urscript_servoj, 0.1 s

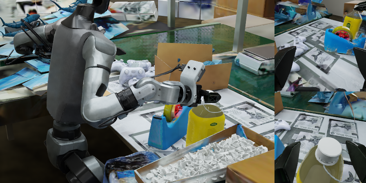R joints 9 -37 -45 -30 40 39 39, 262 -285 196, 92 26 -29, 28 -96 2, 65. L joints 48 46 28 -49 -49 -6 -42, 160 125 204, 64 -76 -10, -77 -64 0, 82. Camera -353 -1110 642, 40 83 -40, 90 -43 0
servoj([0.1648, -0.6518, -0.7805, -0.5254, 0.7000, 0.6724, 0.6783]) # right
rq_move(53) # right
servoj([0.8408, 0.8023, 0.4950, -0.8471, -0.8603, -0.0992, -0.7362]) # left
rq_move(0) # left

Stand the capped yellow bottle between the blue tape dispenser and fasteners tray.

servoj([0.2713, -0.6475, -0.9317, -0.5837, 0.7795, 0.7091, 0.7391]) # right
rq_move(51) # right
